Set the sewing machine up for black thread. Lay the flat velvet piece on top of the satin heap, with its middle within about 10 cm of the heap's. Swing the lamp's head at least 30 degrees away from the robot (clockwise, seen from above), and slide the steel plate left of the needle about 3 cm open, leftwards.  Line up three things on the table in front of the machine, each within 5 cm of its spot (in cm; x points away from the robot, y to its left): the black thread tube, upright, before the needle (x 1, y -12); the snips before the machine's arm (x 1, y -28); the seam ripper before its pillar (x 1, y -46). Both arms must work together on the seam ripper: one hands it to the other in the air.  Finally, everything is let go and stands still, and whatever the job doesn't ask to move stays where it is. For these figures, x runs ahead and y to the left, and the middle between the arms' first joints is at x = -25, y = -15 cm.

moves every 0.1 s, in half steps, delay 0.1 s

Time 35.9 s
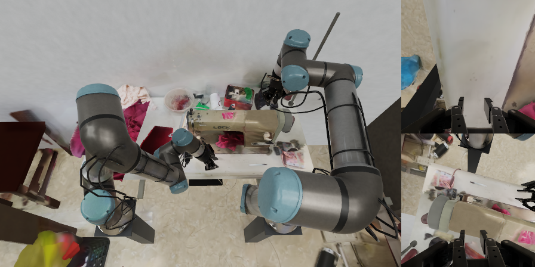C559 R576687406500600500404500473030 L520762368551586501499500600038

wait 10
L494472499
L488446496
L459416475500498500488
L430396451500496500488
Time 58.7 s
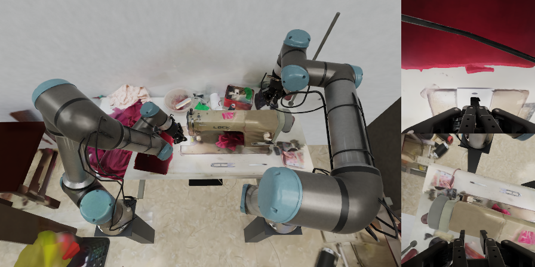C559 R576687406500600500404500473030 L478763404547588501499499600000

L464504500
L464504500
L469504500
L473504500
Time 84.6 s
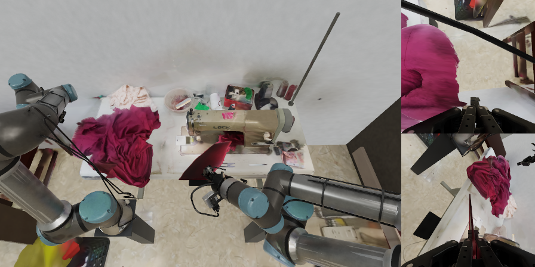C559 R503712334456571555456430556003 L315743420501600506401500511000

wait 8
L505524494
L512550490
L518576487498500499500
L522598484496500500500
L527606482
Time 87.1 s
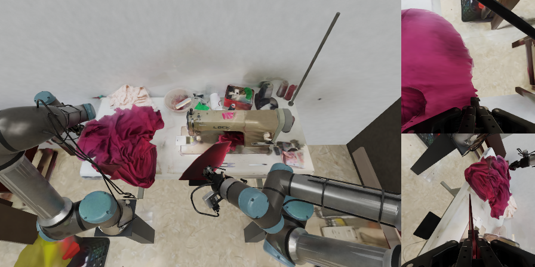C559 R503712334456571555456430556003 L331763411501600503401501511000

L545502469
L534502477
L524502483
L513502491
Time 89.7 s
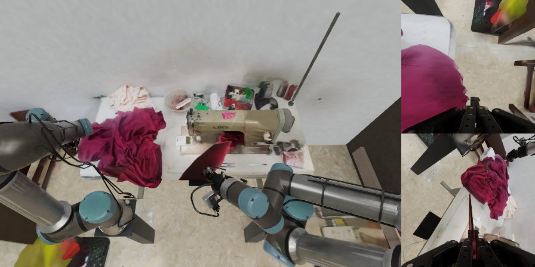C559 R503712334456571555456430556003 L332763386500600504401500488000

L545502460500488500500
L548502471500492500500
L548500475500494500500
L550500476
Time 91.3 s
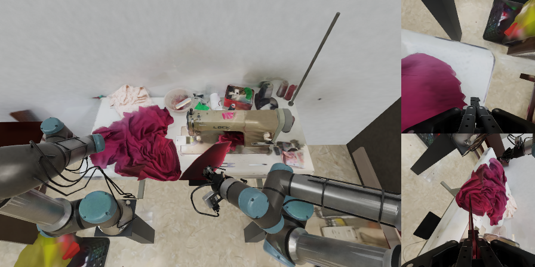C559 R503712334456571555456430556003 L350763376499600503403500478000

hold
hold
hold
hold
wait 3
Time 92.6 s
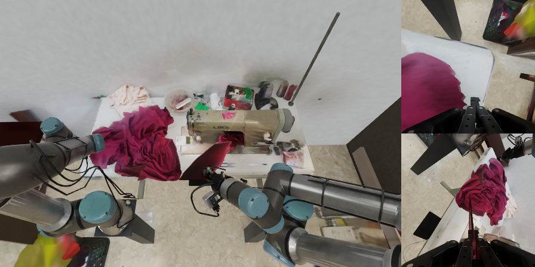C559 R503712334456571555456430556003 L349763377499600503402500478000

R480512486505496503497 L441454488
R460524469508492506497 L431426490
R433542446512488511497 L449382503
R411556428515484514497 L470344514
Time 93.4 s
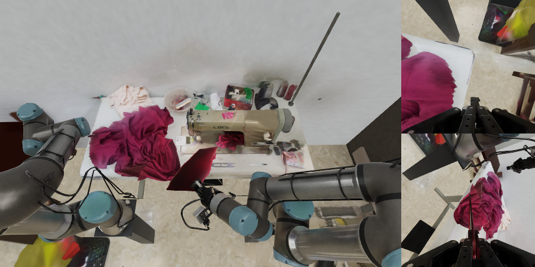C559 R487721323445562557457421544003 L341735379499600504402500478000

R352536488519480521497 L567312581513512502523
R351520521518484518497 L584324596517516502523
R357500558514488516497 L602342610520520501529
R365486584513490513497 L614354620523524503528
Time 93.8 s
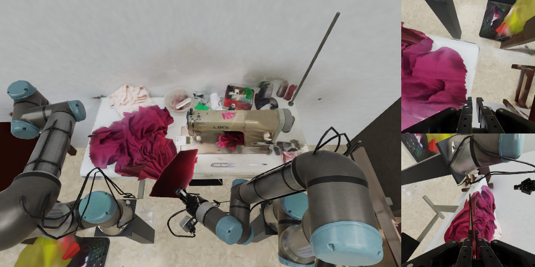C559 R471724322437553556460415535003 L347716388499600508402500482014

R373476601512492513497 L619366623523524503535
R376468612510494512497 L619376623523524503530
R381466617508494511497 L605394607521522502527
R381464619508494511497 L590412592519518503521
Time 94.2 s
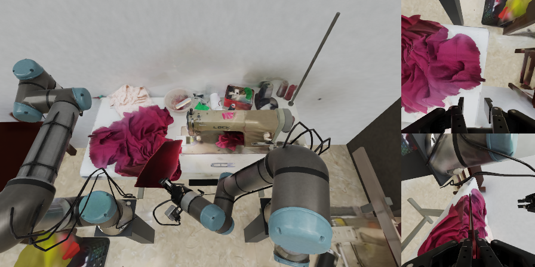C559 R456722332432547556464412530003 L361699402499598517400500492043

R381462621508494511497 L562440563513512500512
R381462621508494511497 L540462540509508500507
R382464622508494511497 L522478522504504500500
R382466622509494509497 L512490513
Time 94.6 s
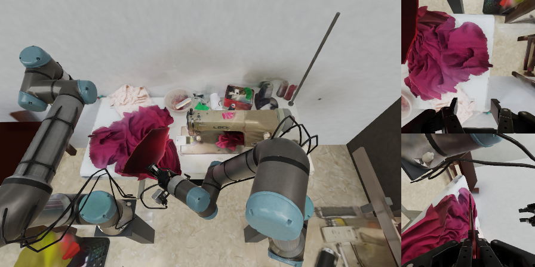C559 R441718347429542556467409526003 L369691411500597524400500498059

R384476618509496509497 L506494505
R385486617509496509497 L503498504
R390508612510496512497
R395528606510496512497
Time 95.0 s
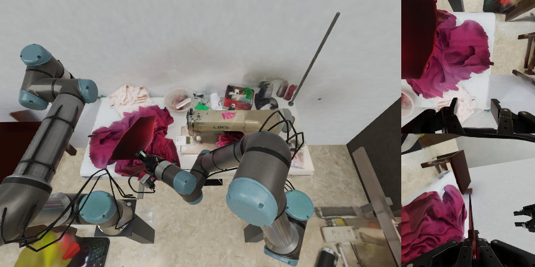C559 R425714362426537556471407522003 L371690412500597524400500498059

R406554594509498513497
R416576581509498513497
R430584568510500512497
R443586556508500511497
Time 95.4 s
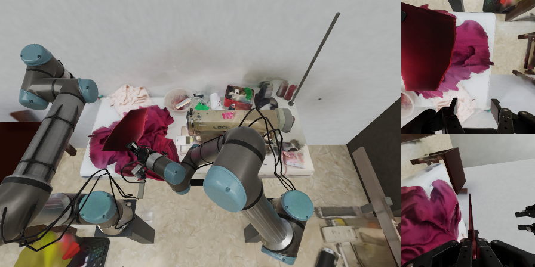C559 R415720372423531556475405519003 L371690412500597524400500498059

R460566540507500508497
R474546525504500504497
R487526513
R494514508
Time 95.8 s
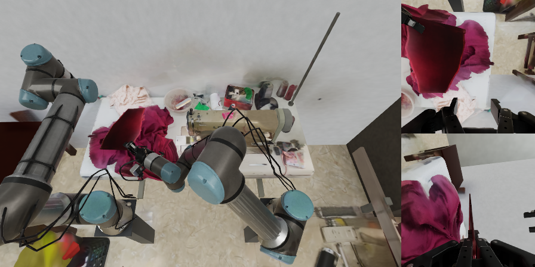C559 R410728378422527557479404516003 L371690412500597524400500498059

R498506504
R499502502
hold
hold
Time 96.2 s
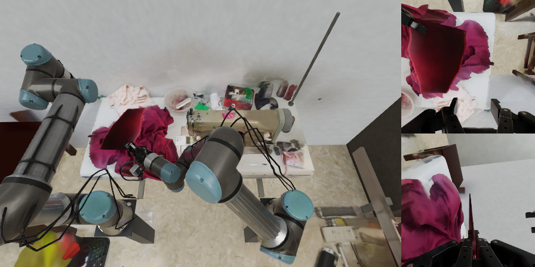C559 R409729378422526557479404515003 L370690412500597524400500498059

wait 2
R497512501
R496522500
R494534499
R494542499
R492546498
R492548498
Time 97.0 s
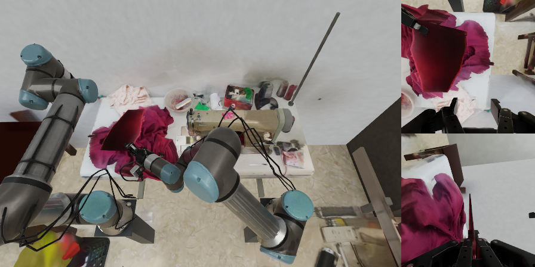C559 R409733378422526557479404515003 L370690412500597524400500498059

R494536499500500500525
R496526498500500500525
R496516498500500500525
R498508499500500500525
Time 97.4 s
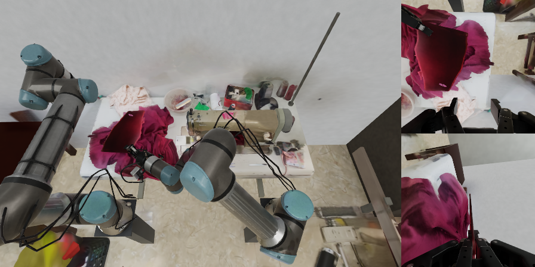C559 R408737378422526557479404515016 L370690412500597524400500498059

R498504499500500500511
hold
hold
hold
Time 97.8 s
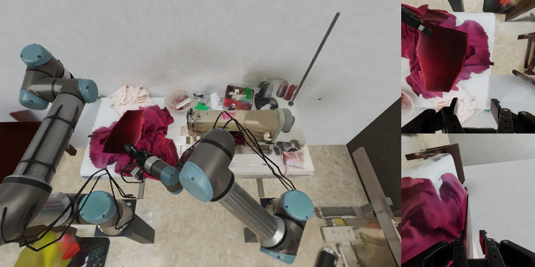C559 R408738378422526557479403515028 L370690412500597524400500498059

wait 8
R507502481
R514502464
R518504446
R522502435
R528502427
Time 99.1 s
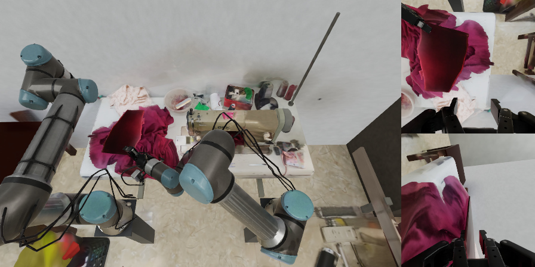C559 R409739374422527557478404515027 L370690412500597524400500498059

R533502422500498500500
R569504430494488490491
R603504438488478478491
R647506449481466466481
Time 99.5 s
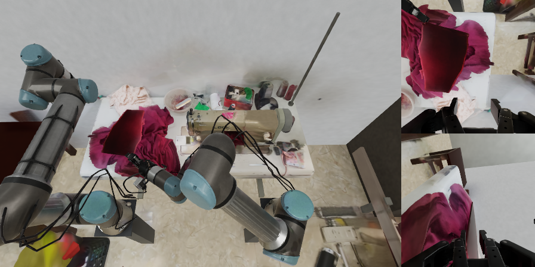C559 R415740365422529555476404516027 L370690412500597524400500498059

R680508459478458455482
R703514466476452450483
R717518470475448447484
R723526480478444446490
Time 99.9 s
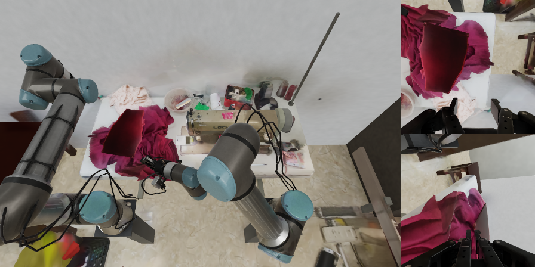C559 R436741361421548538455413518009 L370690412500597524400500498059

R726530487481440445491
R725536495485436445500
R724540501487434446500
R707552504489438452500
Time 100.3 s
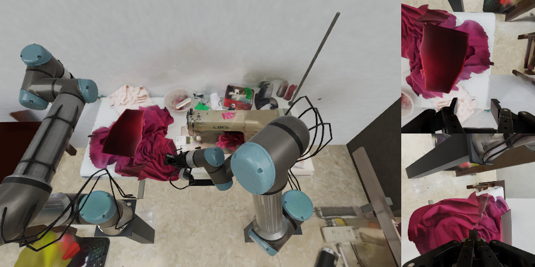C559 R460744361428567517434426511000 L370690412500597524400500498059

R688562505490442457500
R633572502493456470500
R583578499495468479500
R539578497497482487500
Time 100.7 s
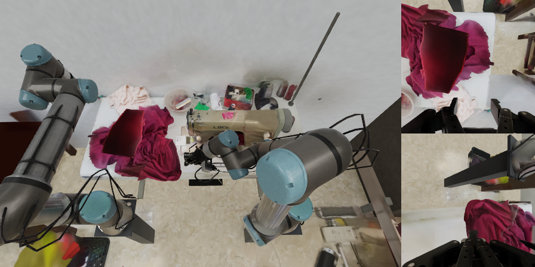C559 R483753362441580497420441495000 L370690412500597524400500498059

R510578498498490495500
R499560497499496497500
R496540500
R496522498
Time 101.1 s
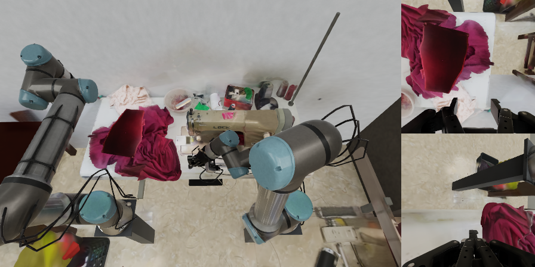C559 R485761362443582494418443492000 L370690412500597524400500498059

R498512499
R498506499
hold
hold
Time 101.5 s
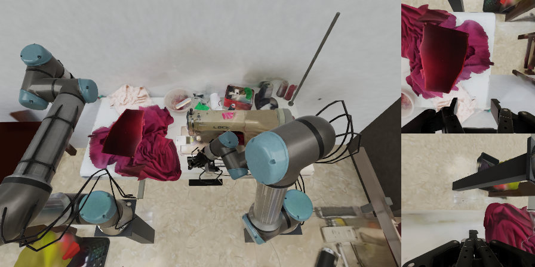C559 R484762362443582494419443492000 L370690412500597524400500498059

hold
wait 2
R486500497
R470500496
R456500494
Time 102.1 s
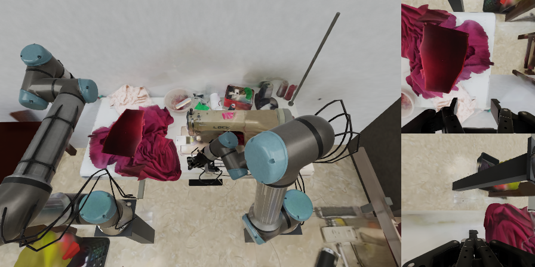C559 R484762362443582494418443492000 L370690412500597524400500498059

R445500493
R444500492
R443500489
R448500487
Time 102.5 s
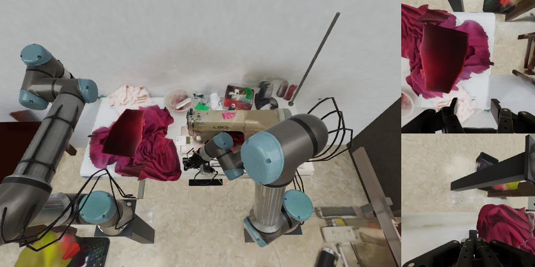C559 R477763360443582494418443492000 L370690412500597524400500498059

R451500486
R456500485
R456500485
R468500488
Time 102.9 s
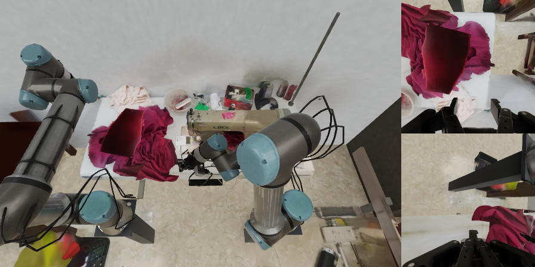C559 R472763359443582494418443492000 L370690412500597524400500498059

R478500491
R488500496
R494500499
hold
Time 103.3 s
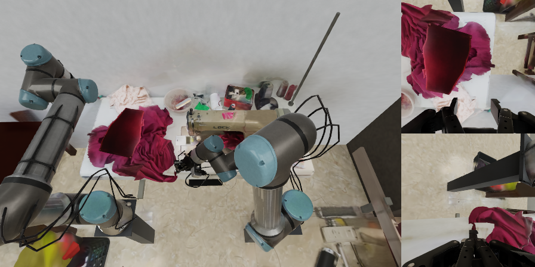C559 R469763357443582494418443492000 L370690412500597524400500498059

hold
hold
hold
hold
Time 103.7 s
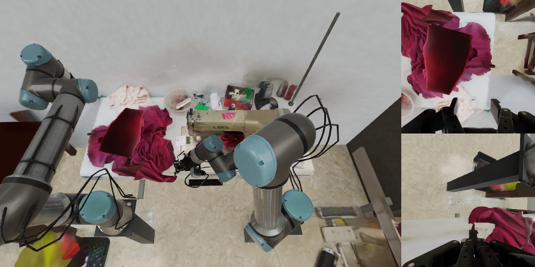C559 R469763357443582494418443492000 L370690412500597524400500498059

hold
hold
hold
hold
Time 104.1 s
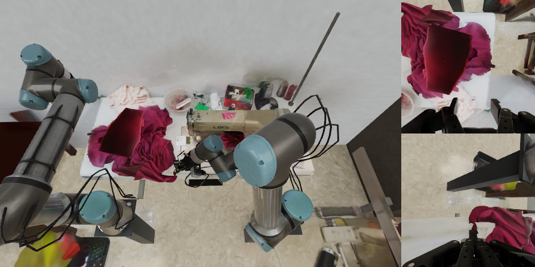C559 R469763358443582495419443492000 L370690412500597524400500498059

hold
hold
hold
hold
hold
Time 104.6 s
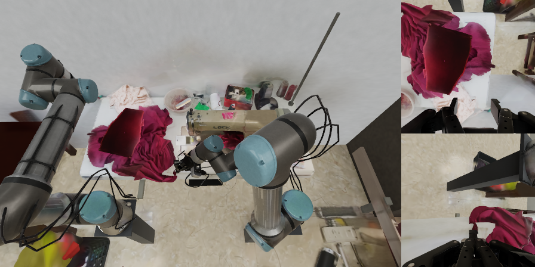C559 R469763358443582494419443492000 L370690412500597524400500498059

hold
hold
hold
hold
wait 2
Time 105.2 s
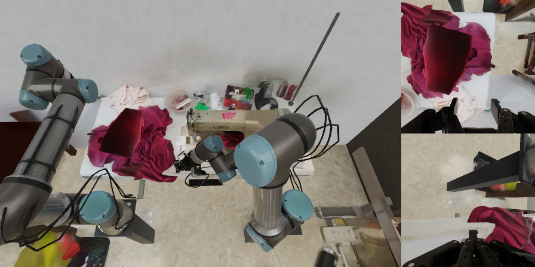C559 R469763358443582494418443492000 L370690412500597524400500498059

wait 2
R521488504
R542476506
R564442510501498494500
R580414514501496489500
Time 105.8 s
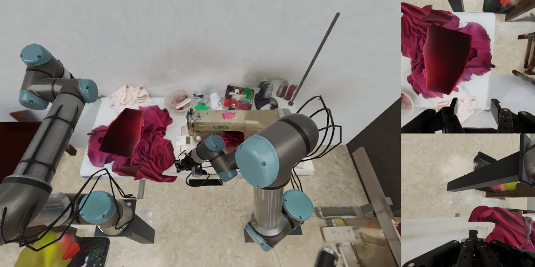C559 R472761358443582494418443492000 L370690412500597524400500498059

R582374519503494481500
R582344524503492472500
R579320529506492467500
R580306532505492464500
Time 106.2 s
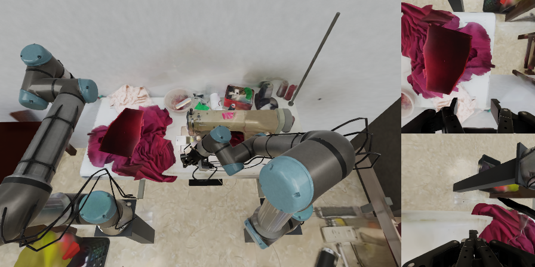C559 R481746361450587494414450489000 L370690412500597524400500498059

R585300541506490462514
R589300550505490464500
R596310567502490465512
R602320583500490469512
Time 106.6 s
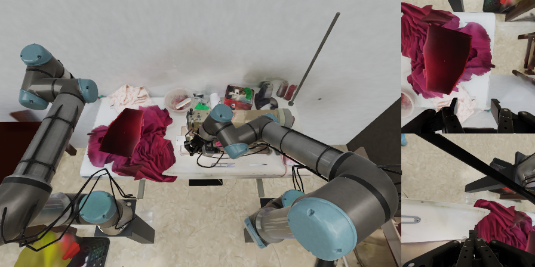C559 R491723367464593494408464485013 L370690412500597524400500498059

R608336602498490472511
R611352617497490476510
R616370635495490479526
R618388647493490483526
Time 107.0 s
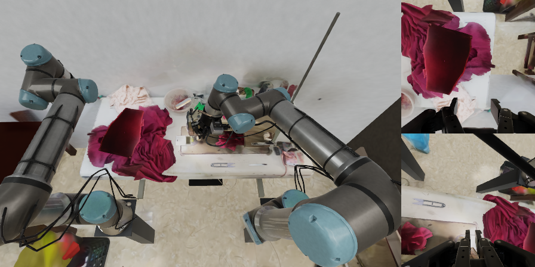C559 R502705377474596493405473482017 L370690412500597524400500498059

R620402657494490486530
R621412664493492487529
R620428670493492487527
R619442677490492488526
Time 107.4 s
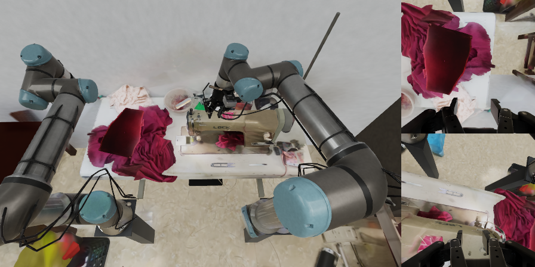C559 R515693396481598489405479479045 L370690412500597524400500498059

R615472681490492488518
R610498686490492488516
R599536680492492489506
R590568673492492489505
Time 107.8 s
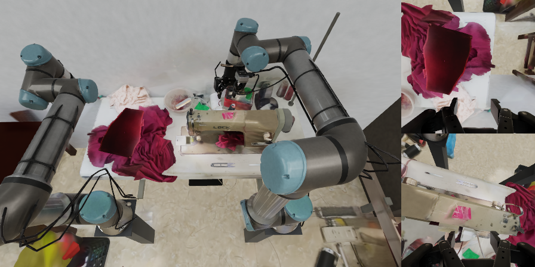C559 R529688417486598485404483476067 L370690412500597524400500498059

R577600649493492492500
R566620627495494493500
R551634598496496496500
R542640573
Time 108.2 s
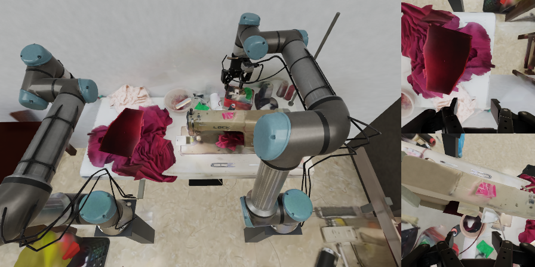C559 R539700438491598482405486474069 L370690412500597524400500498059

R534642553
R530644538
R526634529
R522622522
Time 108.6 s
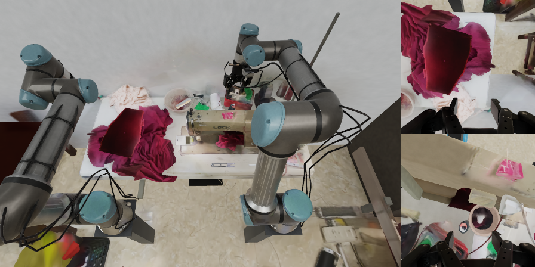C559 R542715443492598481405487473069 L370690412500597524400500498059

R517590515
R511560510
R506534505
R503518504
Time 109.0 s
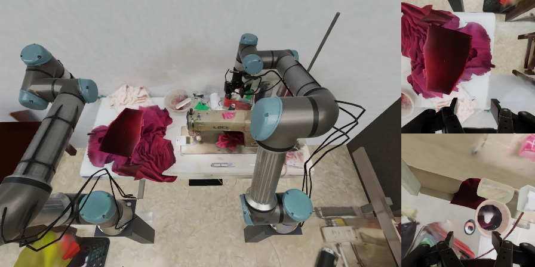C559 R544726445492598481405487473069 L370690412500597524400500498059

R504510502
R502506501
hold
hold
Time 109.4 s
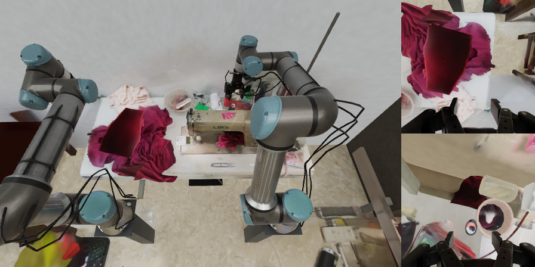C559 R545728446492598481405487473069 L370690412500597524400500498059

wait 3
R496520498
R492544498
R490566497500500500493
R488582494500500500493
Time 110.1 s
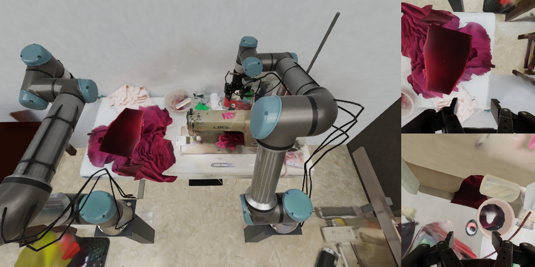C559 R545730446492598481405487473069 L370690412500597524400500498059

R488584492500500500491
R488584487
R490580488500500500495
R491578487500500500495
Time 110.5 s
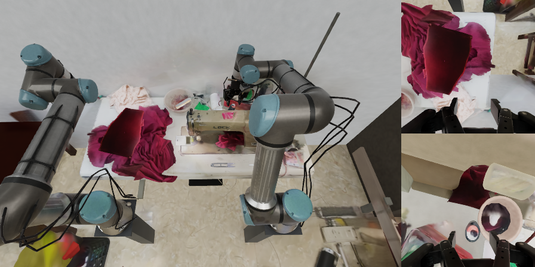C559 R543741445492598481405487473061 L370690412500597524400500498059

R492558489500500500460
R495540493500500500460
R496522496500500500460
R497512496500500500460
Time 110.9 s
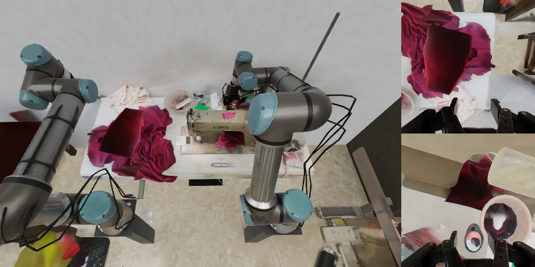C559 R543747444492598481405487473050 L370690412500597524400500498059

R496506498502500501460
R498500499500500500467
R499500497500500500468
R501500498500500500468
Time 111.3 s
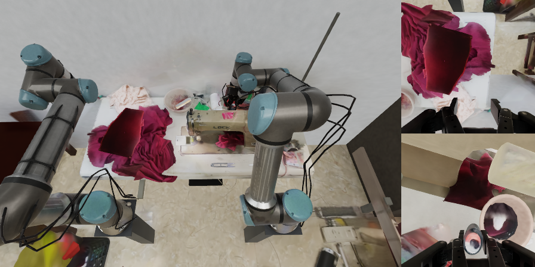C559 R542748444492598482405487473032 L370690412500597524400500498059

hold
hold
hold
hold
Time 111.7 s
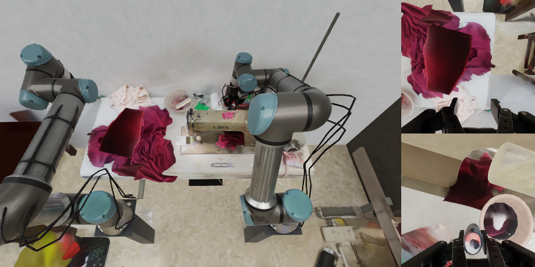C559 R542748444492598482405487473032 L370690412500597524400500498059

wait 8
R504478500
R507460504
R512438506
R516418513
R520406514
R520402514
